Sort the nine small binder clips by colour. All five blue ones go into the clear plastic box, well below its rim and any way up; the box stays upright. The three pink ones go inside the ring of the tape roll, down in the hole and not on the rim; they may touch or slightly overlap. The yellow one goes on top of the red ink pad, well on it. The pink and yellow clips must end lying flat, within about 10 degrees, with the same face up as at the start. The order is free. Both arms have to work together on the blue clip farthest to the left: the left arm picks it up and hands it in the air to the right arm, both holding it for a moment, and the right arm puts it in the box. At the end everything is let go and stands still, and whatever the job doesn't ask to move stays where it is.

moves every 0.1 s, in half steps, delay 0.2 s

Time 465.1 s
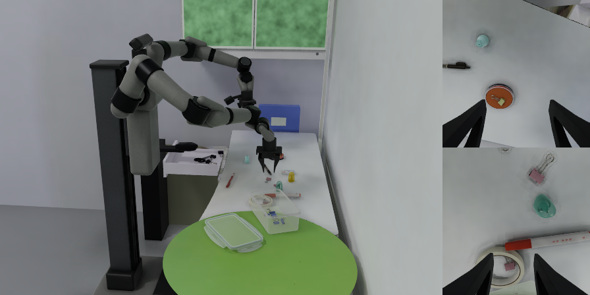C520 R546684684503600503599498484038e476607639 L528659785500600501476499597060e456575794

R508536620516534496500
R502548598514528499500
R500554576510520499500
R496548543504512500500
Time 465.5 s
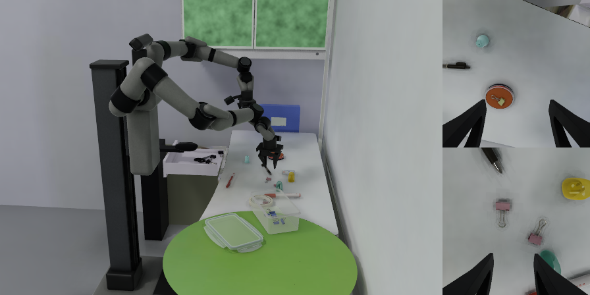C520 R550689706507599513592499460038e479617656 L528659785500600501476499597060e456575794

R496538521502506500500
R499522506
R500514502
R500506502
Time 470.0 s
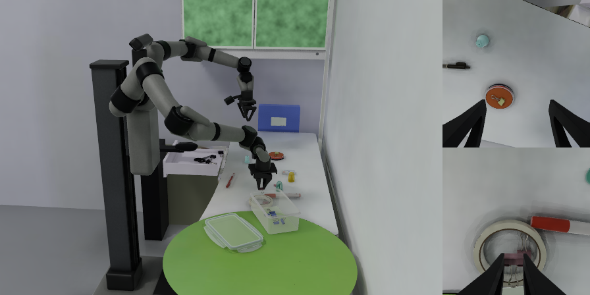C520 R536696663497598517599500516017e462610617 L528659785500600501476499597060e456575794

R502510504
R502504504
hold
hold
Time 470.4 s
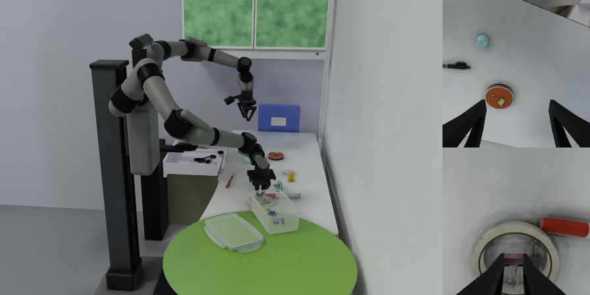C520 R535700662497598518599500516017e462612617 L528659785500600501476499597060e456575794

hold
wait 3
R500506502
R500512502
R498514502
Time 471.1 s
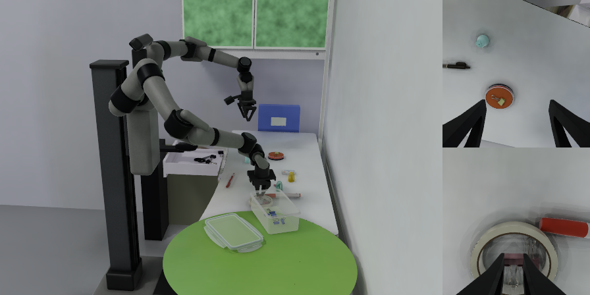C520 R535700662497598518599500516017e462612617 L528659785500600501476499597060e456575794

R496512500
R496508500
R494508501
R494510503
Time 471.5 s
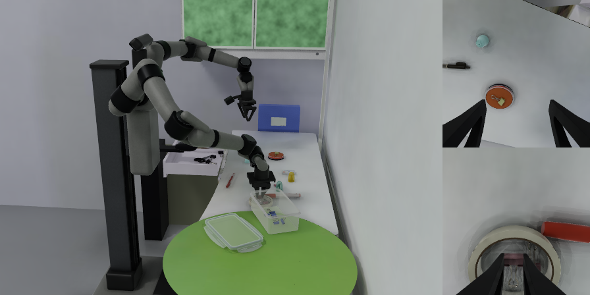C520 R535703662497598518599500516017e462614618 L528659785500600501476499597060e456575794

R498510500
R506508499
R508508499
R506506499
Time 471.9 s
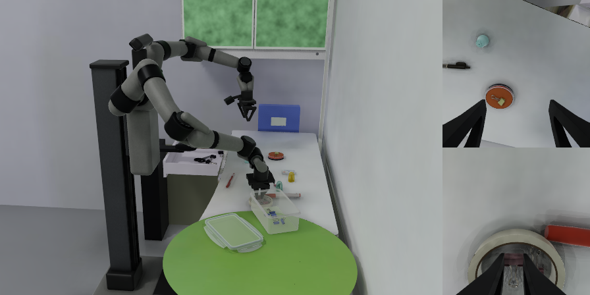C520 R535704662497598518599500516017e462614618 L528659785500600501476499597060e456575794

hold
hold
hold
hold
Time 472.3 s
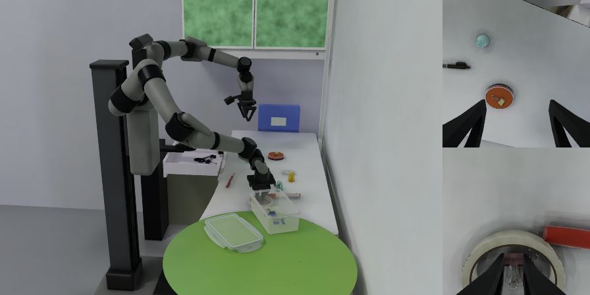C520 R535706662497598518599500517017e463615619 L528659785500600501476499597060e456575794

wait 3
R500500500500500500514
R500500500500500500508
R500500500500500500507
hold
hold
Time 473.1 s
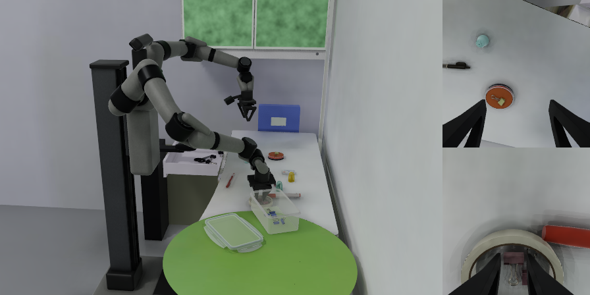C520 R536705662497598518599500516024e463615619 L528659785500600501476499597060e456575794

hold
R500486498
R498474498
R498464500
R502456500
R510444517500514500500
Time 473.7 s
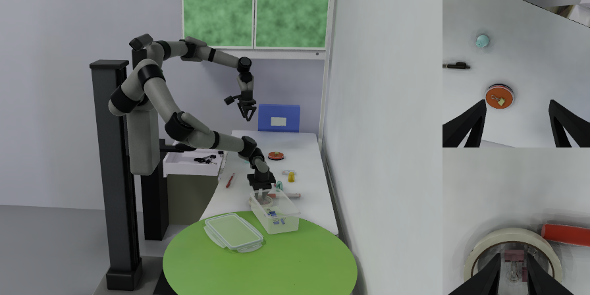C520 R536703662498598518599499517024e463614619 L528659785500600501476499597060e456575794

R515430533500528500500
R528438555500538498515
R534456573502542496515
R539474583501546494510
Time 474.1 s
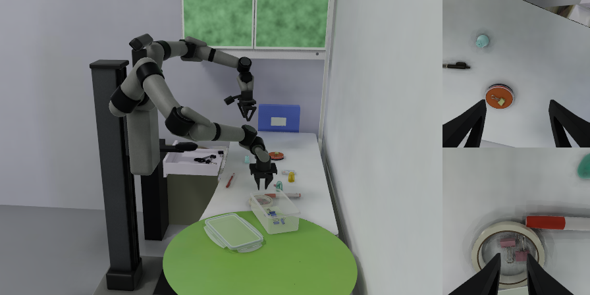C520 R539693665500599517600499503027e464610619 L528659785500600501476499597060e456575794

R535488585502548496500
R535500585502548496500
R532510579500548498500
R530520579500548498500
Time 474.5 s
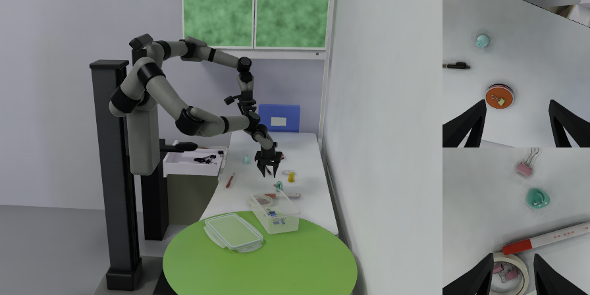C520 R548687679511598515595494470038e471614630 L528659785500600501476499597060e456575794

R530524581500546498500
R521534568500536498500
R512544555500526500500
R503542532500514502500
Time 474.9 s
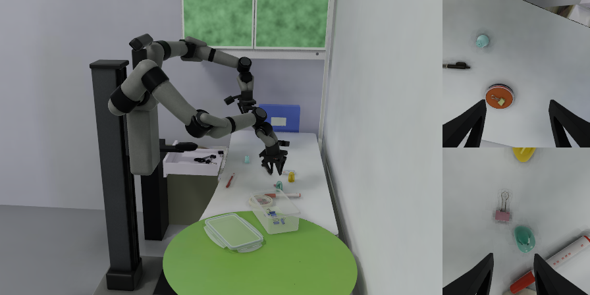C520 R556690692518598510580491440038e477622649 L528659785500600501476499597060e456575794

R497534512498506502500
R501518506
R502508502
hold
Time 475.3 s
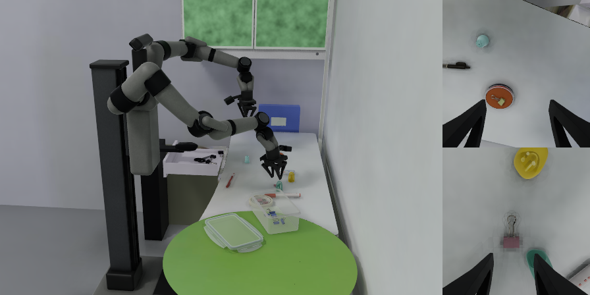C520 R557698697518598507574492433038e478626660 L528659785500600501476499597060e456575794

hold
hold
hold
R500506500500502500489
R500514500500502500489
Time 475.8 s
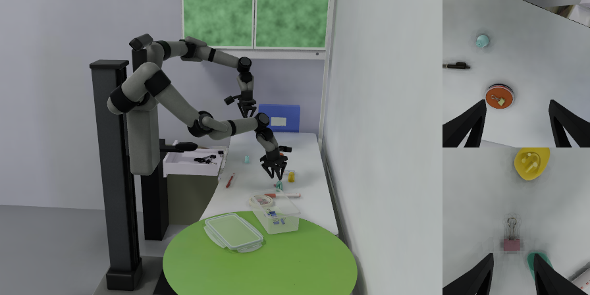C520 R557698697518598507574491433038e478626661 L528659785500600501476499597060e456575794

R498518500500502500493
R496516502
R498514502500502500500
R498510502
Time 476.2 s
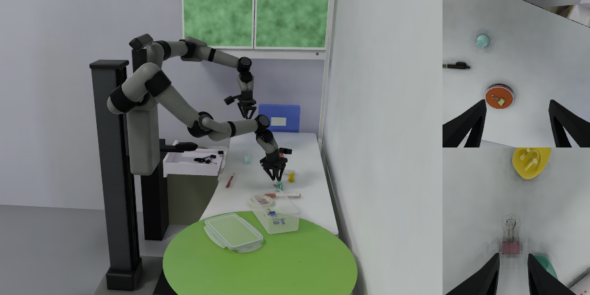C520 R557701697518598507573491432027e478627662 L528659785500600501476499597060e456575794

R498506502
hold
R502502502
hold
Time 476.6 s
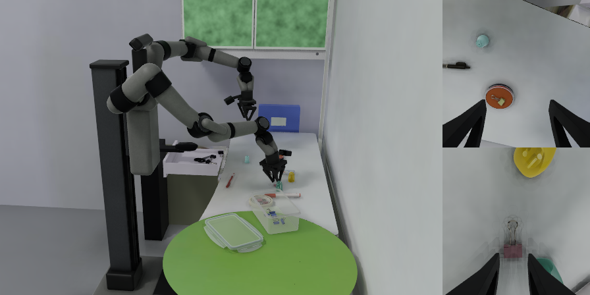C520 R556702697518598507572491431027e478628662 L528659785500600501476499597060e456575794

R500504500
R500506500
R500510500
R498512500
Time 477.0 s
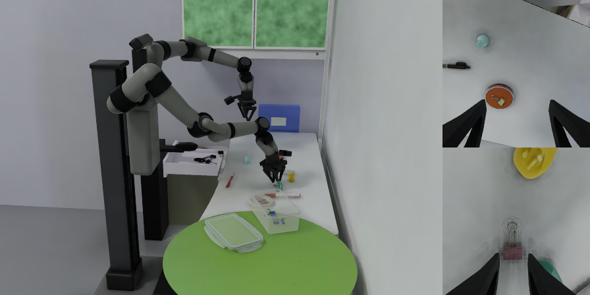C520 R557703697519598507572491431027e478628663 L528659785500600501476499597060e456575794

R498510502
R500510502e502492504
R500506500e504490502
hold
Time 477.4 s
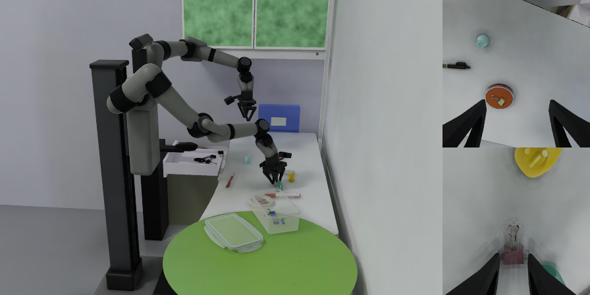C520 R557705697519598507572491431027e477628663 L528659785500600501476499597060e456575794

hold
hold
hold
R500498502500500500473
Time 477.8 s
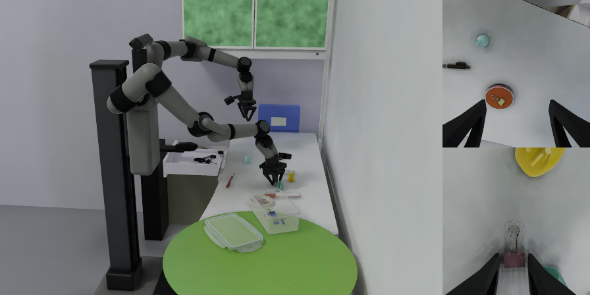C520 R556706697519598507572491431027e478627664 L528659785500600501476499597060e456575794

R500498500500500500473
R500500500500500500484
R500500500500500500484
R500500500500500500484
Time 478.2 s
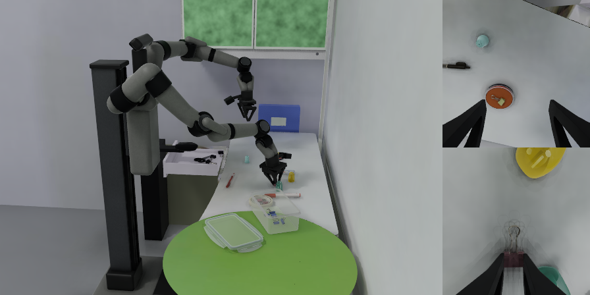C520 R557706698519598507572491431017e478627663 L528659785500600501476499597060e456575794

R500482498
R500464498
R490432479498488502490
R480408464498478504490
R471422431493468507490
R467446409489460507490
